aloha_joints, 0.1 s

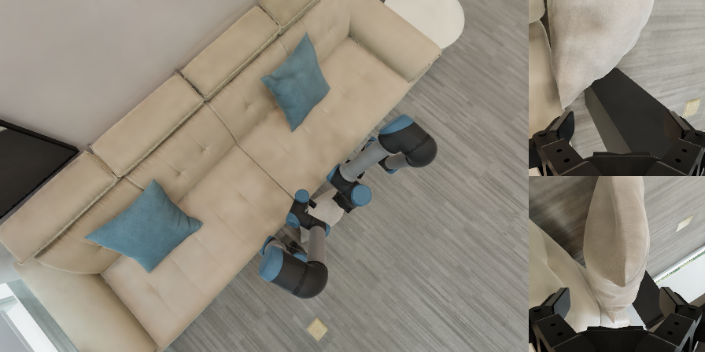R joints -272 -63 141 -112 -101 29, 80 -379 -52, -16 82 -54, -85 16 50, 85. L joints -253 -90 147 -126 -108 23, 120 54 11, -39 24 -89, -92 0 40, 85. Camera 303 196 1428, 12 -12 -98, -71 -70 0
[-4.420, -1.564, 2.568, -2.204, -1.883, 0.403, 1.00, -4.750, -1.097, 2.467, -1.957, -1.771, 0.510, 1.00]

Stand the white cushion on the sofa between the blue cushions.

[-4.453, -1.500, 2.602, -2.297, -1.899, 0.377, 1.00, -4.780, -1.037, 2.488, -2.023, -1.791, 0.510, 1.00]
